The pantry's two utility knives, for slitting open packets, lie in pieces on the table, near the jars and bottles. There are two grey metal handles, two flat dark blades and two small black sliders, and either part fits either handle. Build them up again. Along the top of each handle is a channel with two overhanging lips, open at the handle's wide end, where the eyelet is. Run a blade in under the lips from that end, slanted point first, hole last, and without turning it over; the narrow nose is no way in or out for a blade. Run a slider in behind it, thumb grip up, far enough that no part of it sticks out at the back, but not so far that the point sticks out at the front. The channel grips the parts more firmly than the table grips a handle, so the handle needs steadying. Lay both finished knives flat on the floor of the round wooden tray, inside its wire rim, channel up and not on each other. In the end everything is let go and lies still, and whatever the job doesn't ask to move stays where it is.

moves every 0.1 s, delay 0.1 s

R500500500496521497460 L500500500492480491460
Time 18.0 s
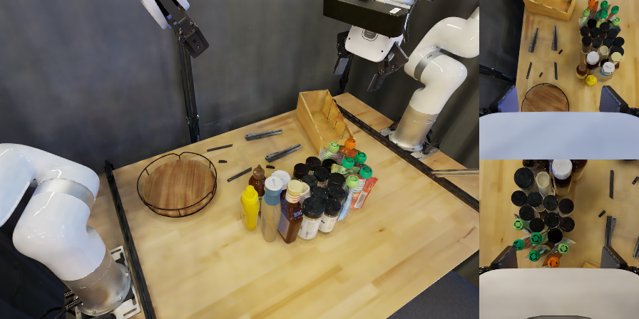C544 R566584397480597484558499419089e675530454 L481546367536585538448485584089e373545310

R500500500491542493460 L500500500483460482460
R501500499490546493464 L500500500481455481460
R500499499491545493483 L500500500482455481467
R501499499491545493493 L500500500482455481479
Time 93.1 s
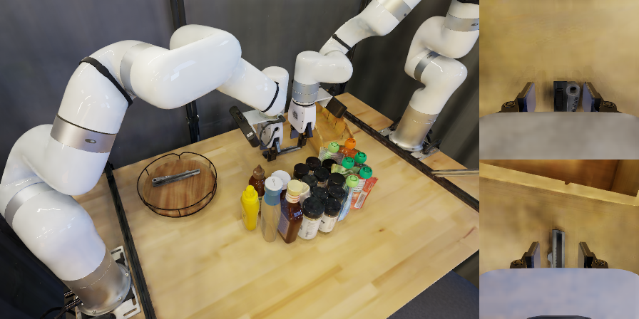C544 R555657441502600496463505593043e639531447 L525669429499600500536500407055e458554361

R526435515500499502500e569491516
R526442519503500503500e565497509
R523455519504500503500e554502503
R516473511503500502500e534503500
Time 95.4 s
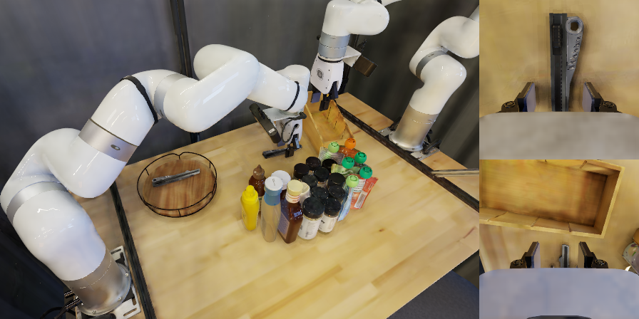C544 R567632450500600500463499593043e667529452 L541671436499600500536500407045e468570366

L500500500500500500460
L499501499500500500474
L499501500500500500478
L500500500500500500478
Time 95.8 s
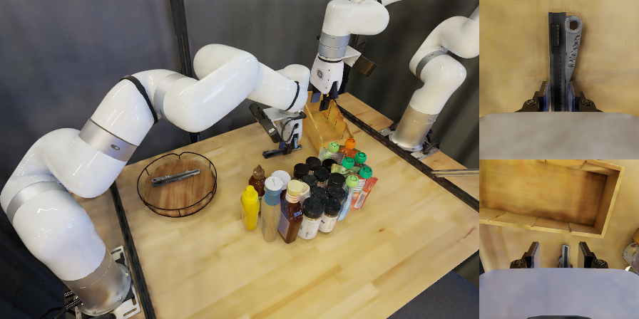C544 R567632450500600500463499593043e667529452 L541671436500600500536501407022e467570366

L500500500500500500478
L499494500
L499488499
L499484500
L499483500
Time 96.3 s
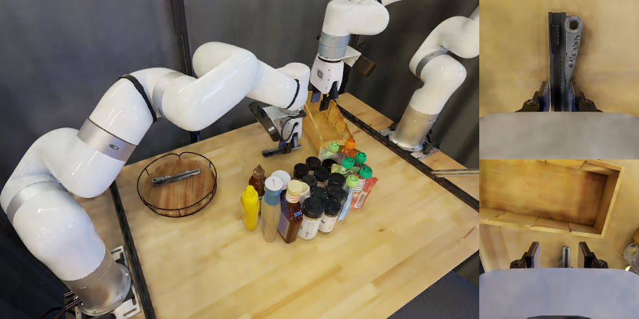C544 R567632450500600500463499593043e667529452 L540668436499600500536500407022e467568366

L499484500
L500484500
L500490501
L501495501
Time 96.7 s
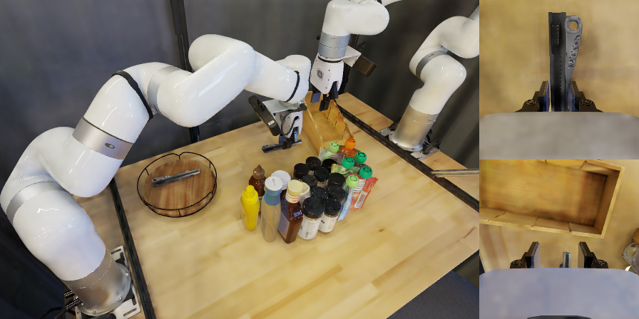C544 R567632450500600500463499593043e667529452 L540663436499600500536501407022e466565365

hold
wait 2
L499498500e499498500
L495496499e497494498
L489492498e493488496
